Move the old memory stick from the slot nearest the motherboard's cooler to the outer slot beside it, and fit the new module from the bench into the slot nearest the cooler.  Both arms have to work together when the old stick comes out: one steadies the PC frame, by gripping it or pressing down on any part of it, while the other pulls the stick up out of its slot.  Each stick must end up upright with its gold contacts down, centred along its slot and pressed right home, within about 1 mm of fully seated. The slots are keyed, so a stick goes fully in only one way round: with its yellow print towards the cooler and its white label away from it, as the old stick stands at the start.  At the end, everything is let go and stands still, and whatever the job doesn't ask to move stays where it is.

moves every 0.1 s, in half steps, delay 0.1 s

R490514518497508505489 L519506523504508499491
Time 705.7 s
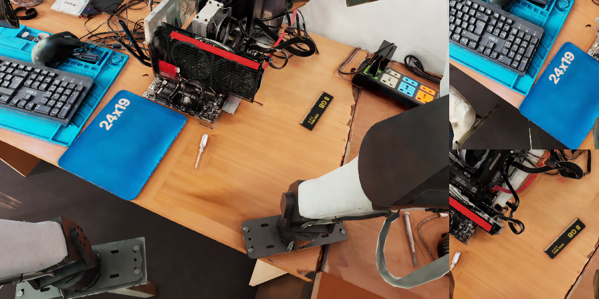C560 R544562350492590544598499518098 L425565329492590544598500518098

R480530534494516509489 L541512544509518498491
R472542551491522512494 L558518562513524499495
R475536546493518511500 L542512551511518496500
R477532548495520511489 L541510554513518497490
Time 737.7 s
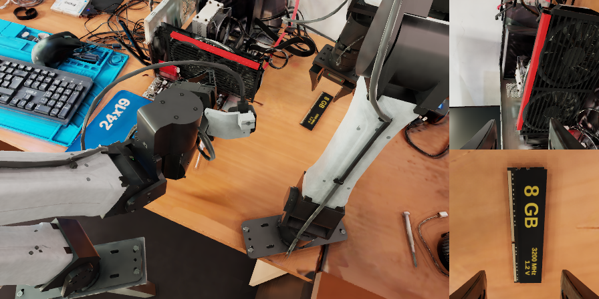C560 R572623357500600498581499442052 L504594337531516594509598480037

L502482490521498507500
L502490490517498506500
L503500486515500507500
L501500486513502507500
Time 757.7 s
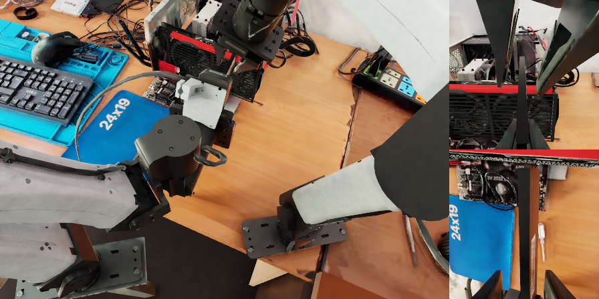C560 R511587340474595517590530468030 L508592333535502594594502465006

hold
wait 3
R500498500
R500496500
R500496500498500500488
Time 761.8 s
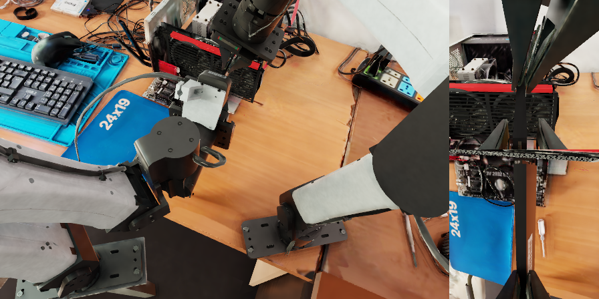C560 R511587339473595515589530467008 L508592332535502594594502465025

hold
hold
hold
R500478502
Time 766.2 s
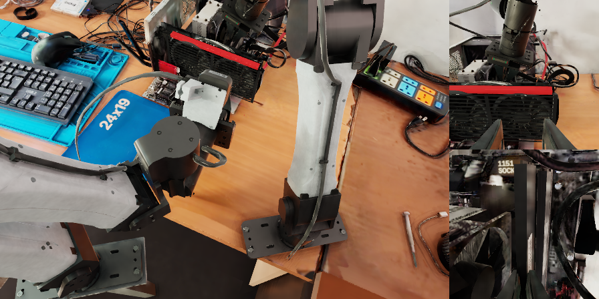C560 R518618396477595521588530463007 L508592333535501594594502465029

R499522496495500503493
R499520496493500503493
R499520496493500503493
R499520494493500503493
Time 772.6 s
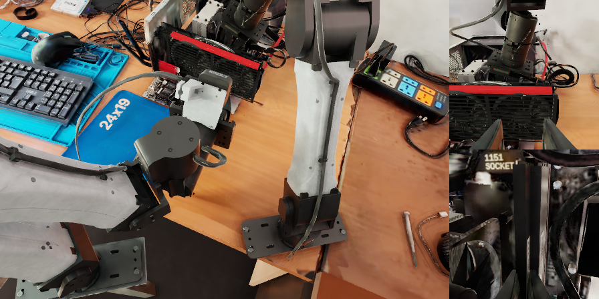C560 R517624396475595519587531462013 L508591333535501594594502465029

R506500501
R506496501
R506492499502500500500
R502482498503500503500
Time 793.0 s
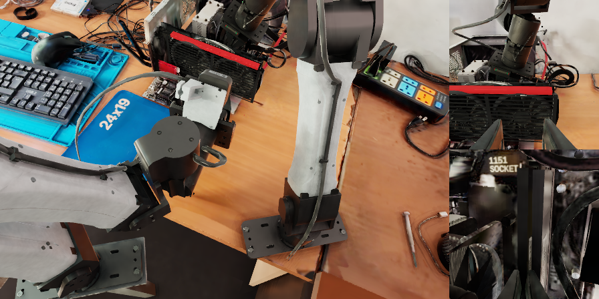C560 R517625396472593522586535463007 L508591333535501594594502465029

R502512490
R502514490494502499494
R503516488492502498494
R503520486492502498494
R503520486492502498494
R503520486492502498494
R503520486492502498494
R503520486492502498494
R503520486492502498494
R503520486492502498494
R503520486492502498494
R503520486492502498494
R504522484490502498494
R504524482490502498494
R504526482489502495494
R504530481489504495494
R504530481489504495494
R504530481489504495494
R504530481489504495494
R504530481489504495494
R504528481489504495494
R504530481489502495494
R504530481489502495494
R504528481489504495494
R505532479487504495494
R505536477485504494494
R503536476485504494494
R503536476485504494494
R503536476485504494494
R505536477485502494494
R505536477485504494494
R503536476485504494494
R503536476485502494494
R505536477485502494494
R504538474485504494494
R504542472483504494494
R504542472483504494494
R504542474483504494494
R504542472483504494494
R504542472483504494494
R504542474483502494494
R504542472483502494494
R504542472483502494494
R504542474483504494494
R502528480489502495494
R501516488494502499494
R501506494498502500494
R500498498500502500494
R500498498500502500509
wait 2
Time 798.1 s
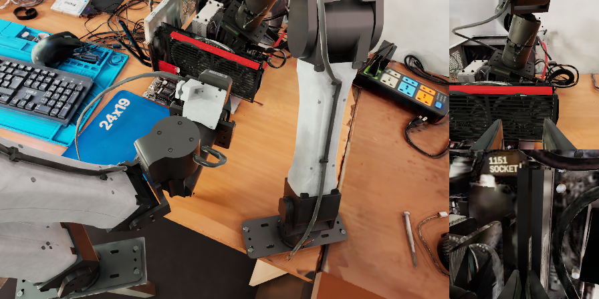C560 R517625396472593522586535463007 L508591333535501594594502465029

hold
hold
R500498498500502500514
R498498498500502500510
R503500497500502498505
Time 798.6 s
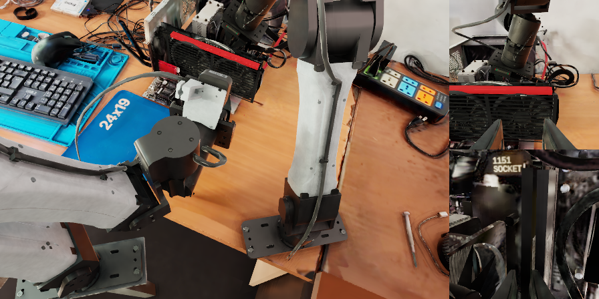C560 R516624397470593522586536463015 L508591333535501594594502465029

R508504494
R507502495
R507502495
R507500495
R507496495
R505486495
R503476495
R505476495
R503478495
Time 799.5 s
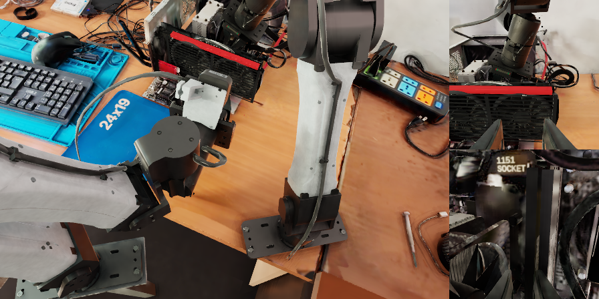C560 R516624396470593522586536463017 L508591333535501594594502465029

R500478498
R500476498
R500476500
R498476500
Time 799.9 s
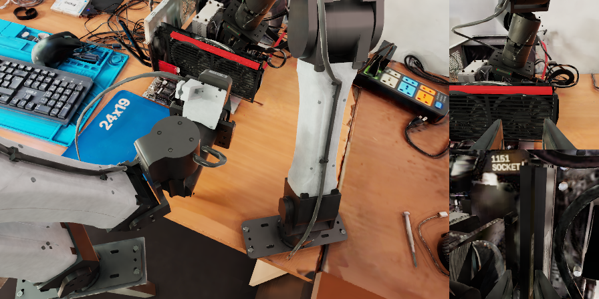C560 R517624396471593521586535463017 L508591333535501594594502465029

R498478502
R492474508507502504500
R488472516509500506500
R488472516511500507500
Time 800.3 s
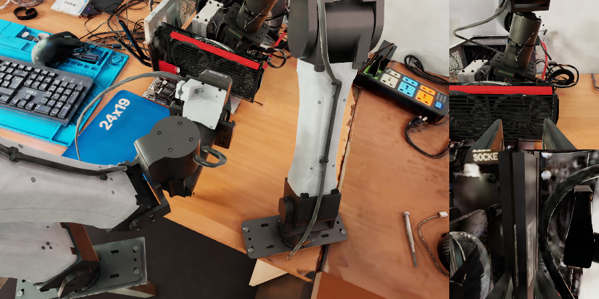C560 R518625394474595518586531460017 L508591333535501594594502465029

R490472516511500507500
R490474516511500505500
R492474517511500505500
R493476515509498504500
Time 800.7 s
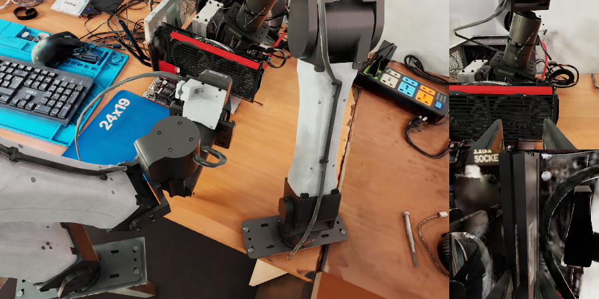C560 R518624394474595518586531460017 L508591333535501594594502465029

R495482511507498504500
R494492507
R498500502
R498502500
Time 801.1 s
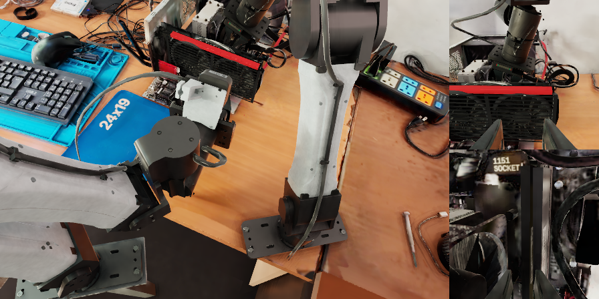C560 R517621396472594522586534461017 L508591333535501594594502465029

hold
hold
hold
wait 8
R495504493498500500491
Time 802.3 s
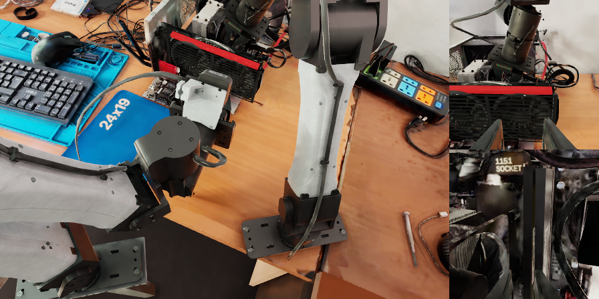C560 R517621396472593522586535462017 L508591333535501594594502465029

R491502488498500500491
R487506485498500500487
R486508480498498500492
R486512482
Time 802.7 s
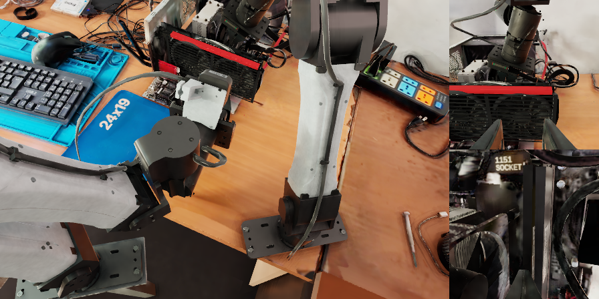C560 R517622395472593522586535462000 L508591333535501594594502465029

R487514485
R490514490
R492512492
R493508494
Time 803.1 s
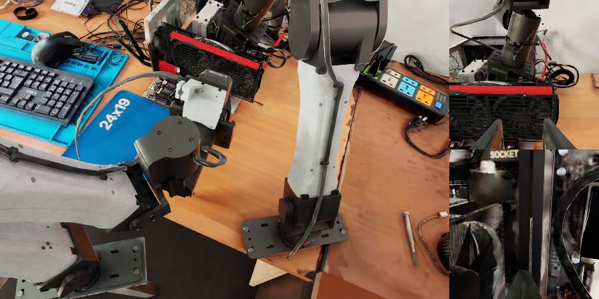C560 R516624394472594521586534463000 L508591333535501594594502465029

R493506494
R494506492498502500500
R494508490
R496512489
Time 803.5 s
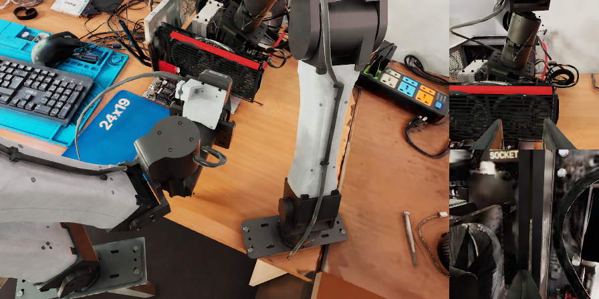C560 R516624394472594521586534463000 L508591333535501594594502465029

R497514487494502499500
R497518485494502499500
R498520483493502496500
R498524481491502496500
R499526479491502496500
R499530477489502495500
R501532476489502495500
R501532476489502495500
R501532476489502495500
R501532476489502495500
R501532476489502495500
R499528477489502495500
R500522482491502496500
R500522482491500496500
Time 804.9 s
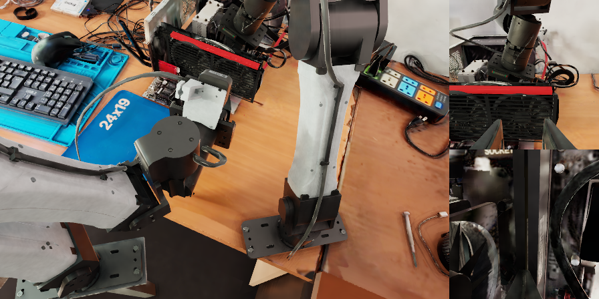C560 R516625393472594521586534462000 L508591333535501594594502465029

R500522482491500496500
R500522482491500496500
R500522482490500498500
R499510485492500498500
R498500489494500499500
R499490494
R498478498498500500500
R502464502500500500514
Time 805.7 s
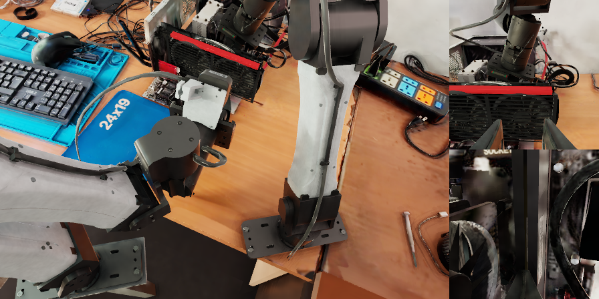C560 R516625392473594520586533461000 L508591333535501594594502465029

R504452509504500501510
R509434512508500500527
R515422514511502498519
R522412513513502497530
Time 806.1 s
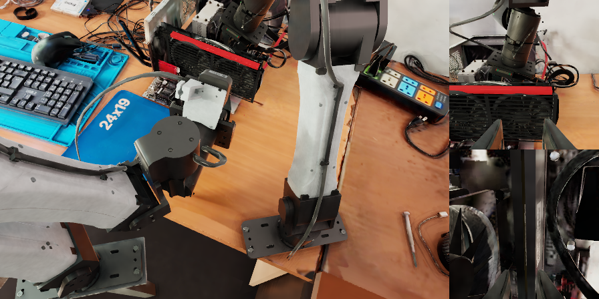C560 R516622391473595517586532460024 L508591333535501594594502465029

R526404514515502497520
R519422515515500497510
R517442514513500499500
R514462511508500500500
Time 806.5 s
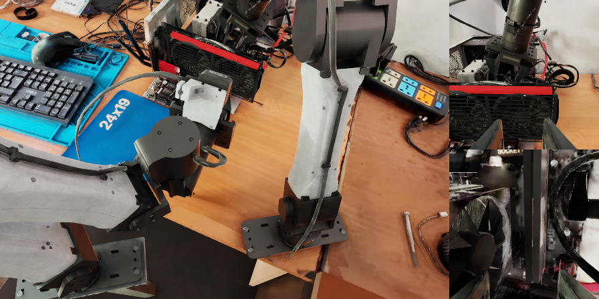C560 R517614391474595520587531461049 L508591333535501594594502465029

R511468513508500500500
R511468517510500500500
R510466519512500501500
R508470518510500500500
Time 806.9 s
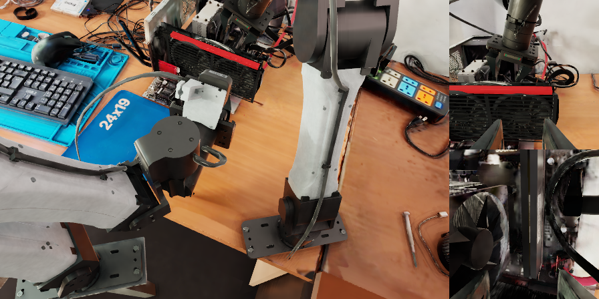C560 R518613391475595519587531461049 L508591333535501594594502465029

R505476513508500500500
R500484508
R500494500
hold
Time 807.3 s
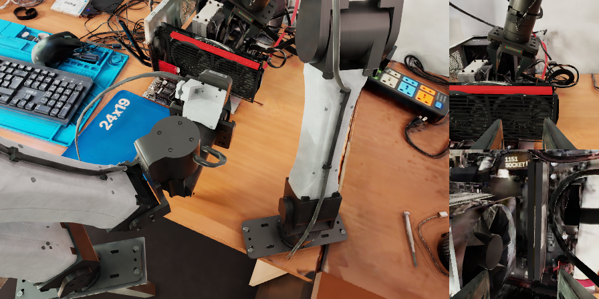C560 R519610393475594523587533462049 L508591333535501594594502465029

hold
R498504498
R498504498
R500504498
R500504498
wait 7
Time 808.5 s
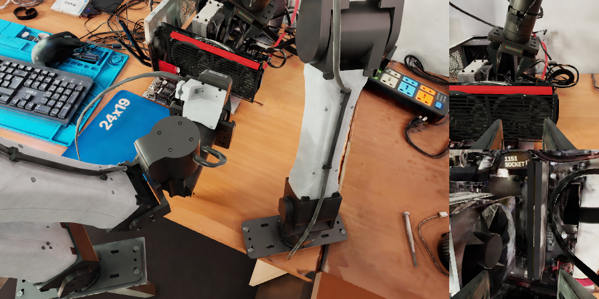C560 R519610393475594523587532462049 L508591333535501594594502465029

hold
hold
hold
hold
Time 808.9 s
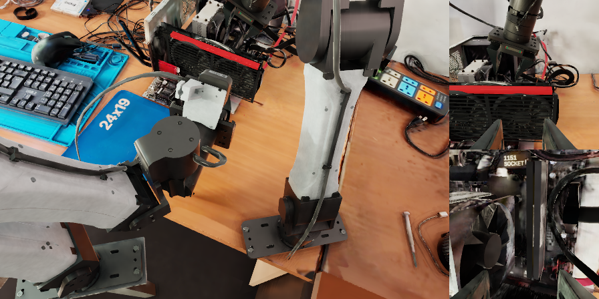C560 R519610393475594523587532462049 L508591333535501594594502465029

hold
hold
hold
hold
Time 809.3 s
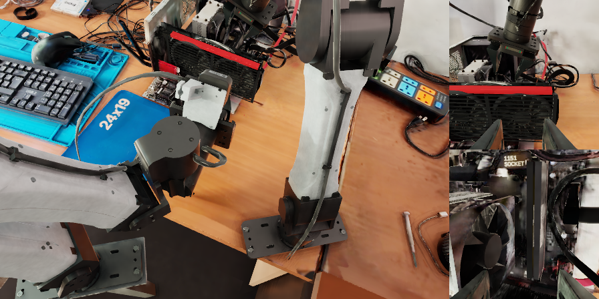C560 R519610393475594523587532462049 L508591333535501594594502465029

hold
hold
hold
hold
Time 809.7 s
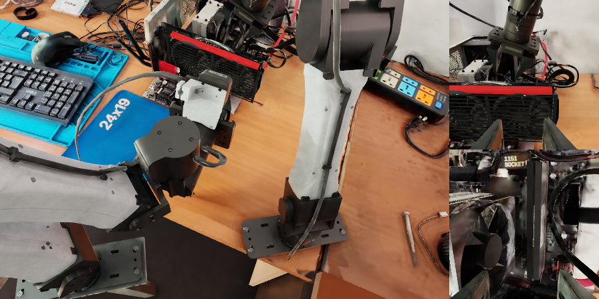C560 R519610393475594523587532462049 L508591333535501594594502465029

done
